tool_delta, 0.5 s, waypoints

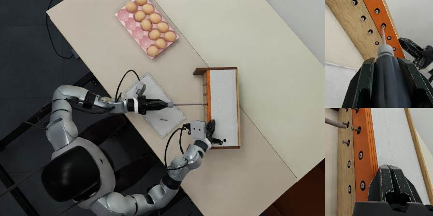R 183 1091 -11, 47 49 73, 81 -57 -13, 0. L 2 1121 56, 100 3 2, 4 -90 -43, 26. Camera 1221, 0 100 4, 100 0 0

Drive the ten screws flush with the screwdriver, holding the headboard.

R488487503505496502500 L500502500499500498474
